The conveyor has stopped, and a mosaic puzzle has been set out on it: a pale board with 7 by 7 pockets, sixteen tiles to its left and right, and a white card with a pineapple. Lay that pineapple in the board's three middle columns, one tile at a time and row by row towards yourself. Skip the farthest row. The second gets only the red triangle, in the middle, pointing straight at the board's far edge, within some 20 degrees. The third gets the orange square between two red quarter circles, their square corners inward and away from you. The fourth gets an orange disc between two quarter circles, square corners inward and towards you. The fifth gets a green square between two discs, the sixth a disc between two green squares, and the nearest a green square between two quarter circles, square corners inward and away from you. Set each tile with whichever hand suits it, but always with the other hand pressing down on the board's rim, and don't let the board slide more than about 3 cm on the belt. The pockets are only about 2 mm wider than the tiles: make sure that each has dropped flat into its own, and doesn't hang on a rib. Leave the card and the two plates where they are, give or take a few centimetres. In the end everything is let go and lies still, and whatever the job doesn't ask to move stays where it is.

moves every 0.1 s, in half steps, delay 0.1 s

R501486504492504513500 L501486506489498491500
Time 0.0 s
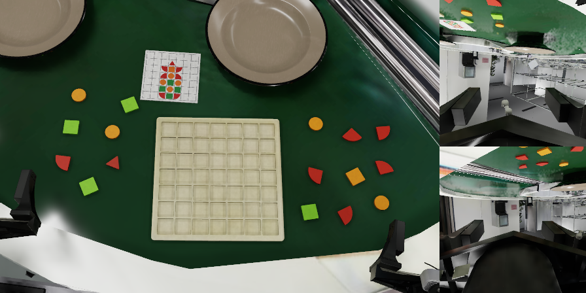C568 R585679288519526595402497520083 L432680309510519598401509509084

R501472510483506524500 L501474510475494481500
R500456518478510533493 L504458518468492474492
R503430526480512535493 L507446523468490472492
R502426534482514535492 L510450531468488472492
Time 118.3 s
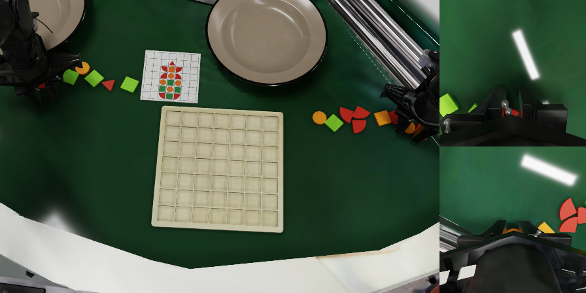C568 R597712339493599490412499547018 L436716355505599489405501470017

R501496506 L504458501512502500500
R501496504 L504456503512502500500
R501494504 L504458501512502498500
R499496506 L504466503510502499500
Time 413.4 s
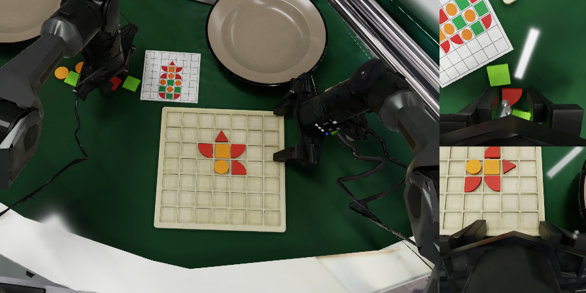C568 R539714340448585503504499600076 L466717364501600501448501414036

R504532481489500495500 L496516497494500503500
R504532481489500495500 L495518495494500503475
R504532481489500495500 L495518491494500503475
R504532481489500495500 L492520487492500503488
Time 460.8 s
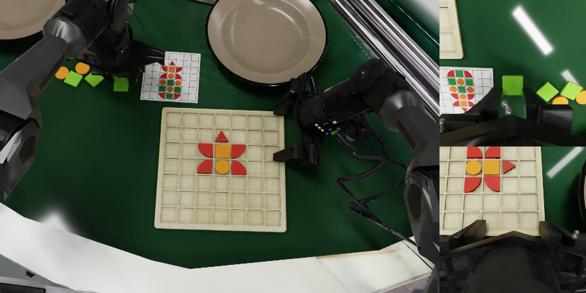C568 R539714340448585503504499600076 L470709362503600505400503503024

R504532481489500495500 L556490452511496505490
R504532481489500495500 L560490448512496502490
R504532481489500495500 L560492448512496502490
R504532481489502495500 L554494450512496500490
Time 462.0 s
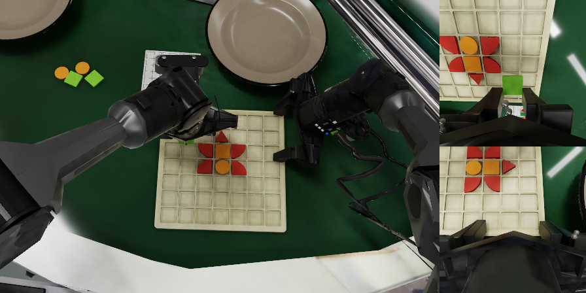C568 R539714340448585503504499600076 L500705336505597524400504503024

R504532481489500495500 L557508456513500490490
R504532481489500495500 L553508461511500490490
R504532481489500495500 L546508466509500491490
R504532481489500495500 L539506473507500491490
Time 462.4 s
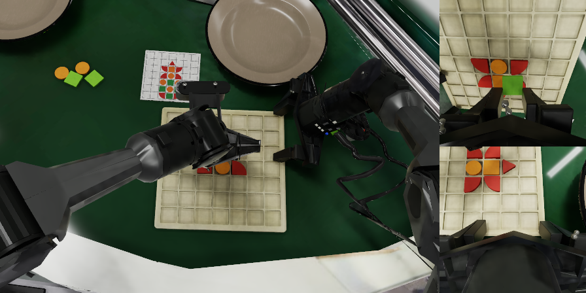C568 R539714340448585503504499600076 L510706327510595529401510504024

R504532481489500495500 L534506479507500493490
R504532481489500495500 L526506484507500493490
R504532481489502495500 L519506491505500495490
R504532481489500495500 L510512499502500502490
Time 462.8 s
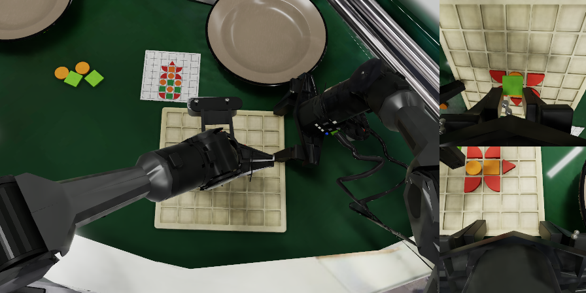C568 R539714340448585503504499600076 L515706322514594531401514504024

R504532481489500495500 L505516505501500506490
R504532481489500495500 L501520508501500508490
R504532481489500495500 L499526508500500512490
R504532481489500495500 L497528506500500512490
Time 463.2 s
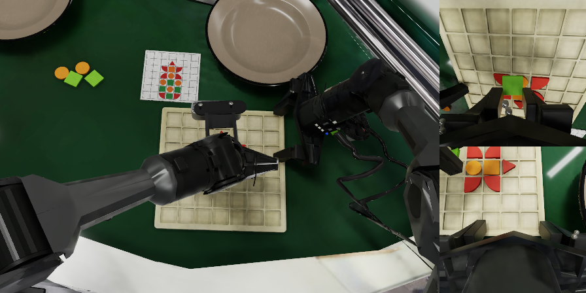C568 R539714340448585503504499600076 L517708322514594531401514504024

R504532481489500495500 L495526509500500512490
R504532481489500495500 L495520507499500510490
R504532481489500495500 L495514507501500508490
R504532481489502495500 L495510507
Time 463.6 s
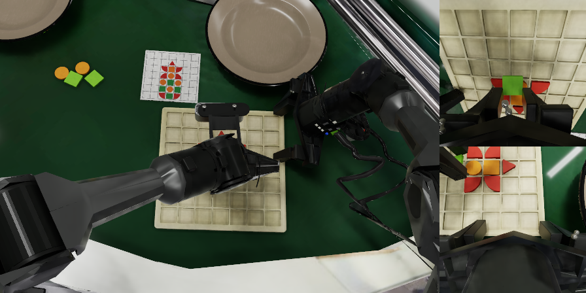C568 R539714340448585503504499600076 L517710322511595530401510503024

R504532481489500495500 L495510507
R504532481489500495500 L495510507
R504532481489500495500 L495508507
R504532481489500495500 L495508507
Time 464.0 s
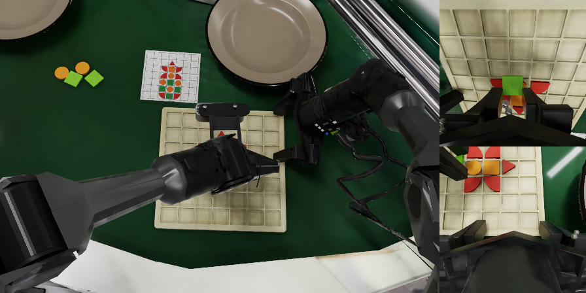C568 R539714340448585503504499600076 L517711322510595531400509504024

R504532481489502495500 L497504504
R504532481489500495500 L498502502
R504532481489500495500
R504532481489500495500 L498502502
R504532481489500495500 L498502502
R504532481489500495500 L496502503
R504532481489500495500 L498502502
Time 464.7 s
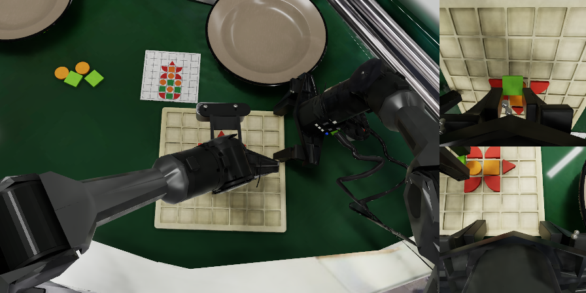C568 R539714340448585503504499600076 L516711322509595531400508504024

R504532481489502495500
R504532481489500495500 L498510502
R504532481489500495500 L496518503499498504490
R504532481489500495500 L496522503
R504532481489502495500 L496524501497500504490
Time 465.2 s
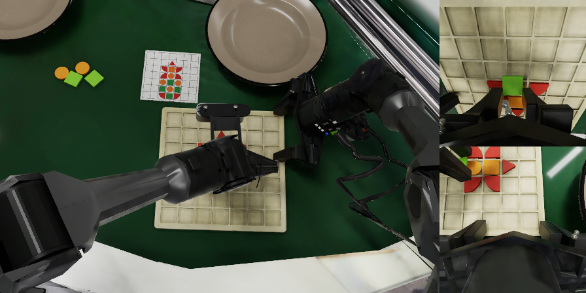C568 R539714340448585503504499600076 L516713322507595530400507503024

R504532481489500495500 L496518501
R504532481489500495500 L496518499497500504490
R504532481489500495500 L486518500497498504490
R504532481489500495500 L476520499497498506490
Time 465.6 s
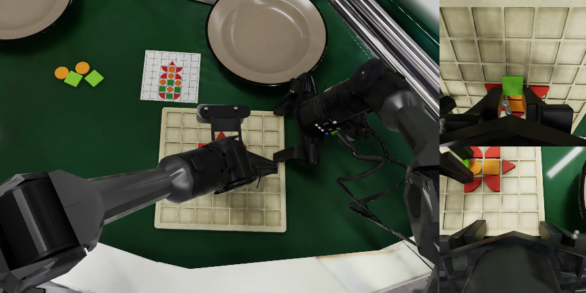C568 R539714340448585503504499600076 L516714323506595530400506503024

R504532481489500495500 L467522498495496507490
R504532481489500495500 L459524497495496509490
R504532481489502495500 L462524485493500511490
R504532481489500495500 L466522474493502511490
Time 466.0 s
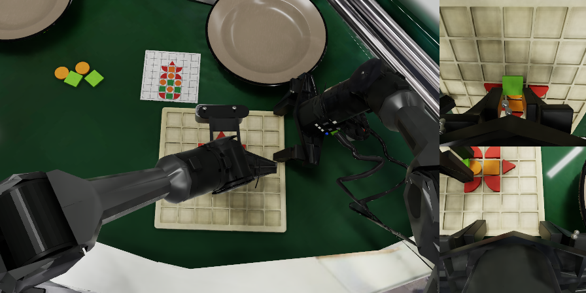C568 R539714340448585503504499600076 L515714323507595530400507503024

R504532481489500495500 L473520477495502511490
R504532481489500495500 L478514483495500509490
R504532481489500495500 L475518481495502509490
R504532481489500495500 L475520477493502511490
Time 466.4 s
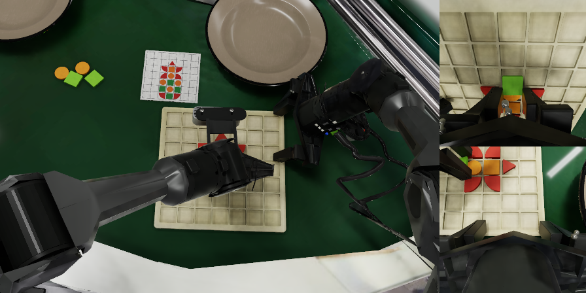C568 R539714340448585503504499600076 L514714322507595530400506504023

R504532481489502495500 L482520470493504511490
R504532481489502495500 L490518467495506509490
R504532481489500495500 L488516471495504509490
R504532481489500495500 L489514477495504507490
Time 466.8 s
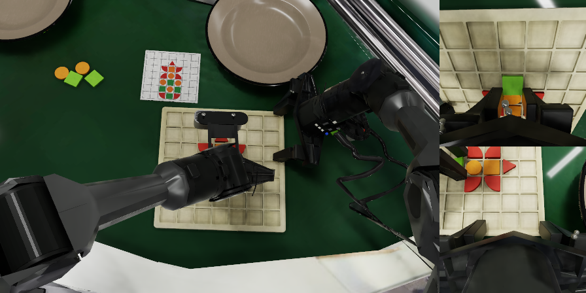C568 R539714340448585503504499600076 L515714320506595530400505506023

R504532481489500495500 L485516482495502507490
R504532481489500495500 L483520482495500507490
R504532481489502495500 L476520489495498507490
R504532481489502495500 L473520494495496507490
R504532481489500495500 L471520496495496509490
R504532481489500495500 L484512498495496505490
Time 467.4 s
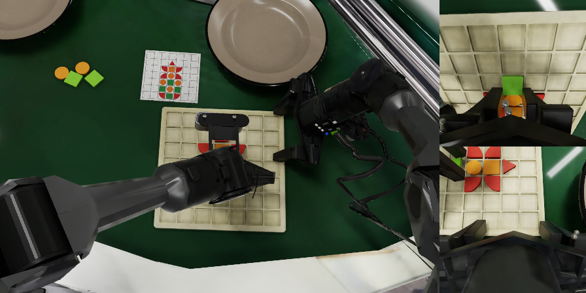C568 R539714340448585503504499600076 L515714319507595530400505507023

R504532481489500495500 L496504499496498503490
R504532481489502495500 L496506499
R504532481489500495500 L494506497
R504532481489500495500 L494506497
R504532481489502495500 L494506497
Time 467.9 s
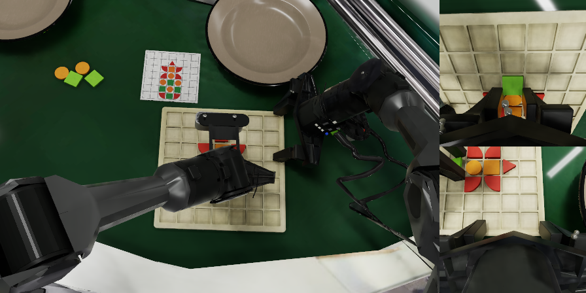C568 R539714340448585503504499600076 L515714319506595530400504506024

R504532481489502495500 L494506497
R504532481489500495500 L494506497
R504532481489500495500 L494506497
R504532481489500495500 L494506499
R504532481489502495500 L496506499
R504532481489502495500 L496506499
R504532481489500495500 L496506499
R504532481489500495500 L496504499
R504532481489500495500 L496504499
R504532481489502495500 L496504499
R504532481489500495500 L496504499
R504532481489500495500 L496504499
R504532481489500495500 L496504499
R504532481489500495500 L496504499500500502514
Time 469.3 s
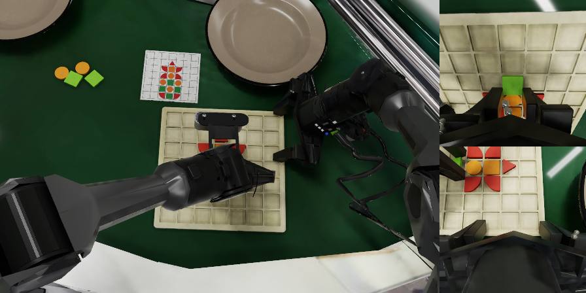C568 R539714340448585503504499600076 L514714319506596529400505506024

R504532481489502495500 L498504498500500502509
R504532481489502495500 L500490500502500498500
R504532481489500495500 L504472501503500492500
R504532481489500495500 L510464499505502489500
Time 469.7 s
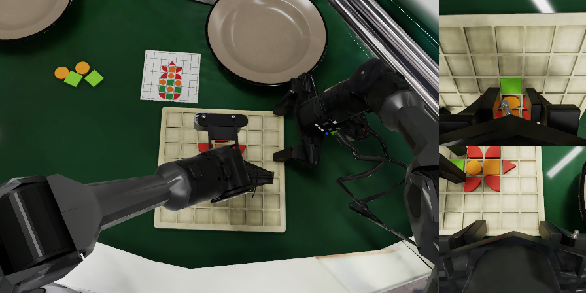C568 R539714340448585503504499600076 L514715319505596528400503505032

R504532481489502495500 L518456496507504489500
R504532481489502495500 L518466496507504491500
R504532481489500495500 L516476496505504493500
R504532481489500495500 L516486498503504496478
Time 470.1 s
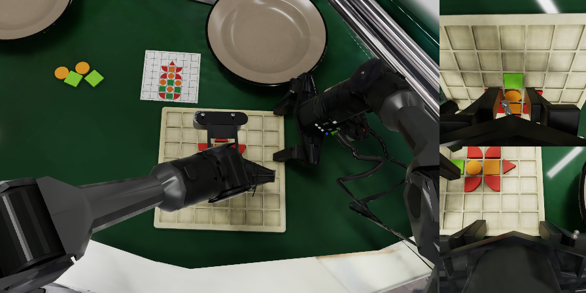C568 R539714340448585503504499600076 L515712319507595529400506505032

R504532481489502495500 L514494500503504496478
R504532481489502495500 L512506502502502500480
R504532481489500495500 L510518503500502502489
R504532481489500495500 L504524501499502504500
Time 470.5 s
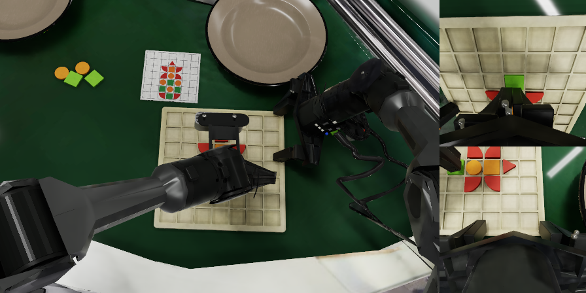C568 R539714340448585503504499600076 L515713318506596529400505506000

R504532481489502495500 L498524500499502504500
R504532481489502495500 L488518502499500504500
R504532481489500495500 L478518501499498504500
R504532481489500495500 L476518499
R504532481489502495500 L474516501
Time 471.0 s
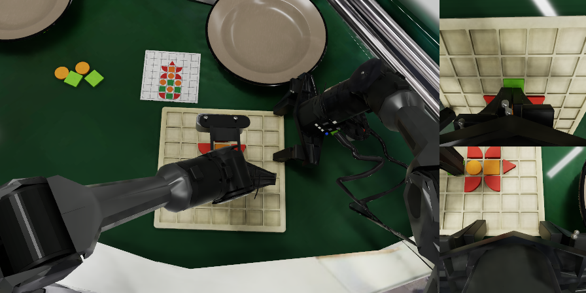C568 R539714340448585503504499600076 L515715318506596528400504506000

R504532481489500495500 L476518499497498506500
R504532481489500495500 L474520499497498508500
R504532481489502495500 L488518483497504508500
R504532481489502495500 L500516468499508508500
R504532481489500495500 L499514466499510508500
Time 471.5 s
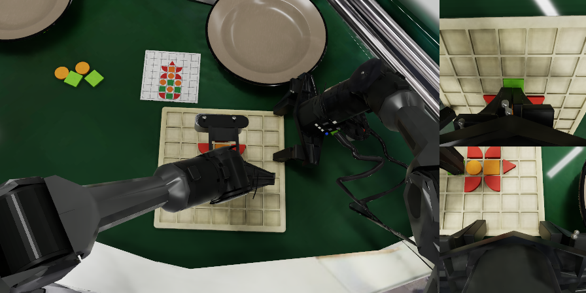C568 R539714340448585503504499600076 L515714318506596529400505506000

R504532481489500495500 L497514464499510506500
R504532481489502495500 L496516468497506506500
R504532481489502495500 L492518471495504507500
R504532481489500495500 L493516477497504504500
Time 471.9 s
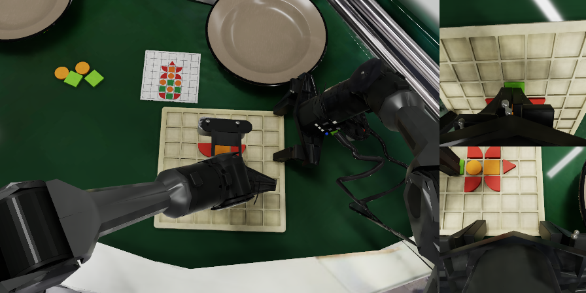C568 R539714340448585503504499600076 L515714317506595529400503509000

R504532481489500495500 L495512478
R504532481489502495500 L496496484498502500500
R504532481489500495500 L495478491501500496500
R504532481489500495500 L494466489503500492500
R504532481489500495500 L497456492505500489500
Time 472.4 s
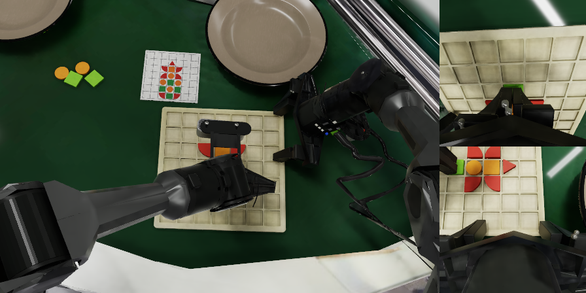C568 R539714340448585503504499600076 L514714316506596528400503509000

R504532481489500495500 L504452497504502487500
R504532481489500495500 L506456497505502489500
R504532481489500495500 L506470497505502491500
R504532481489502495500 L504480497503502494500
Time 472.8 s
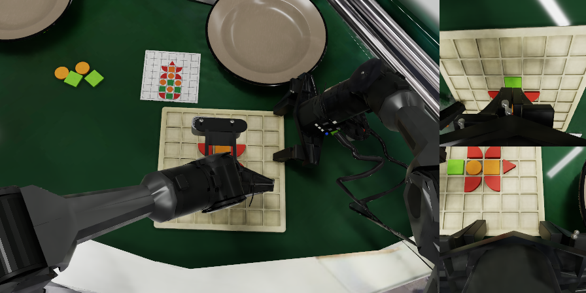C568 R539714340448585503504499600076 L514708315509595530401507509000

R504532481489502495500 L504488499
R504532481489500495500 L504488501
R504532481489500495500 L506488501
R504532481489502495500 L508488499
R504532481489502495500 L508488499
R504532481489500495500 L506488501
R504532481489500495500 L506488501
R504532481489500495500 L506488501
R504532481489500495500 L508488499
R504532481489502495500 L508488499
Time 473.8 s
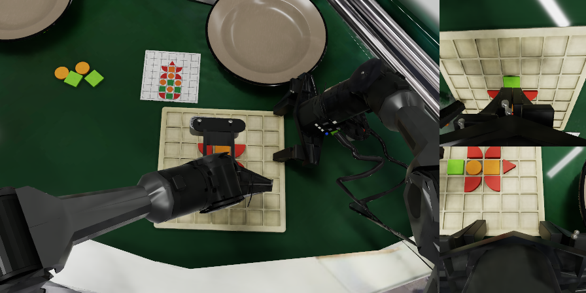C568 R539714340448585503504499600076 L513708314509595530401507509000

R504532481489502495500 L506490501
R504532481489500495500 L506492501
R504532481489500495500 L506492501
R504532481489502495500 L506492501
R504532481489502495500 L506492501
R504532481489500495500 L506492501
R504532481489500495500 L506494501
R504532481489502495500 L504496501
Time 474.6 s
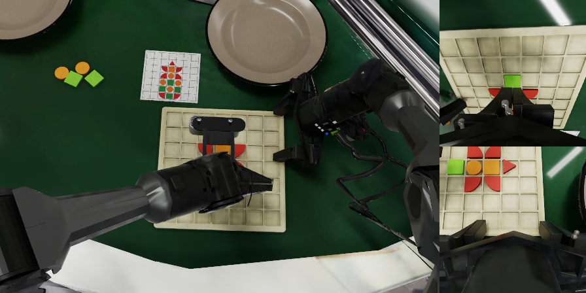C568 R539714340448585503504499600076 L513707315510595530401508509000

R504532481489502495500 L504498501
R504532481489500495500 L504498501
R504532481489500495500
R504532481489500495500
R504532481489502495500
R504532481489502495500
R504532481489500495500 L478496519498492500514
R504532481489500495500 L454494536496482503507
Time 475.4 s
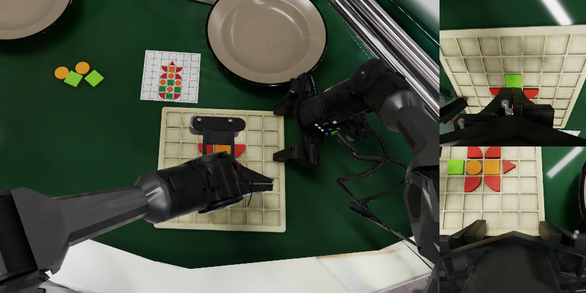C568 R539714340448585503504499600076 L514707315511595530401509509002

R504532481489502495500 L439492544495478505500
R504532481489500495500 L428494548493474505500
R504532481489500495500 L423496546491472505505
R504532481489502495500 L425498544489472506505
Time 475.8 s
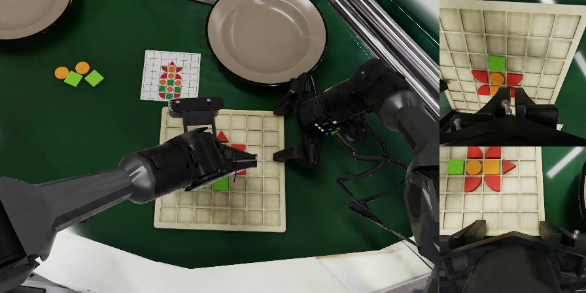C568 R539714340448585503504499600076 L506705322508595530400509497005

R504532481489502495500 L425498544489472506506
R504532481489500495500 L423500545488472504505
R504532481489500495500 L429498542490472503500
R504532481489502495500 L429496544490472501505
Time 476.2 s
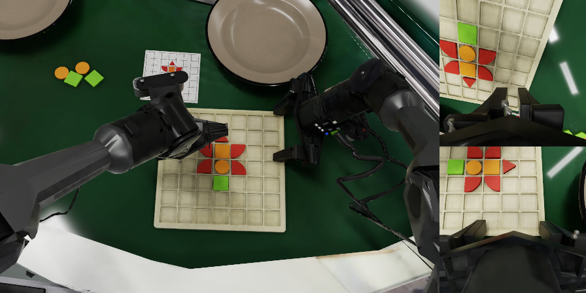C568 R539714340448585503504499600076 L494704331502596526402507482013

R504532481489502495500 L429496544488470502500
R504532481489500495500 L433496543488472500500
R504532481489500495500 L431498543488472500505
R504532481489500495500 L429504544488472500505
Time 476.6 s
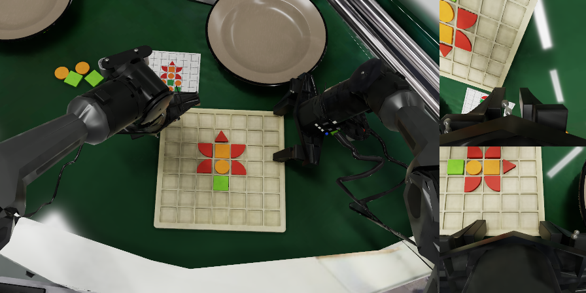C568 R539714340448585503504499600076 L483702339499597523406508466018

R504532481489502495500 L433508541488472500500
R504532481489502495500 L431510541488472498505
R504532481489500495500 L431510543486472498500
R504532481489500495500 L433510541488472498500
